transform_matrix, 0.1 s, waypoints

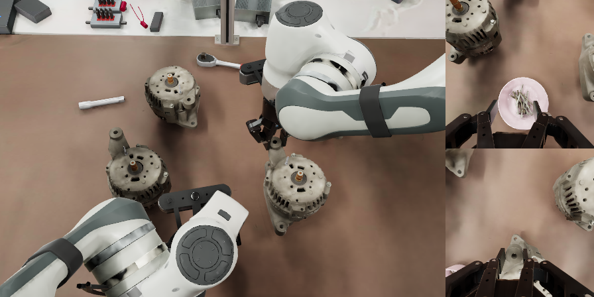R 498 -105 156, 0 0 -100, 32 -95 0, 33. L 281 51 114, 38 7 -92, 20 -98 0, 64. Camera 0 0 911, 53 1 -84, 2 -100 0
right matrix: 0.948 0.319 -0.003 0.498 0.319 -0.948 0.000 -0.105 -0.003 -0.001 -1.000 0.156; gripper: 0.033
left matrix: 0.902 0.199 0.382 0.281 0.184 -0.980 0.075 0.051 0.389 0.003 -0.921 0.114; gripper: 0.064

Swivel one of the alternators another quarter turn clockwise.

right matrix: 0.947 0.320 0.002 0.499 0.320 -0.947 -0.003 -0.106 0.001 0.004 -1.000 0.156; gripper: 0.000
left matrix: 0.890 0.186 0.417 0.303 0.167 -0.983 0.080 0.069 0.424 -0.002 -0.906 0.125; gripper: 0.088
